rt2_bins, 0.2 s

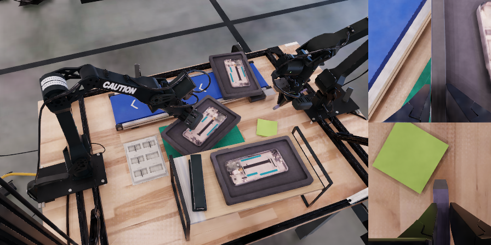R 12 -277 95, 1 25 -97, 100 0 1, 9. L 77 71 101, 27 -49 -83, -89 -47 -1, 11. Camera -526 279 894, 57 -19 -80, -32 -95 0

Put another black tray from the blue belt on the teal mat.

0 128 128 128 128 128 128 255 128 118 116 131 128 96 255
